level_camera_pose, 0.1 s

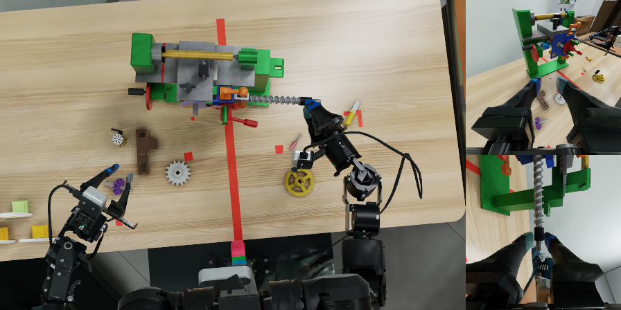R 157 1289 212, -52 22 82, 1 -96 27, 18. L -223 1245 69, 50 26 83, 86 0 -52, 28. Camera 1470, 0 100 8, 100 0 0
R539822303448522582501404527018 L444811267550526583586500448028

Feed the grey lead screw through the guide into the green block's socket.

R537822303447525581501405531000
